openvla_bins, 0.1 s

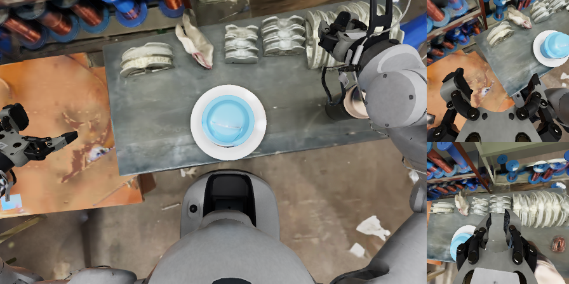R 241 -244 453, -16 -75 64, 99 -13 10, 27. L -358 -47 484, 36 -66 66, 92 39 -12, 121. Camera 836, -8 -1 -100

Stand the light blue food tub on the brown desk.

125 128 129 127 127 127 56 131 128 128 127 126 129 255
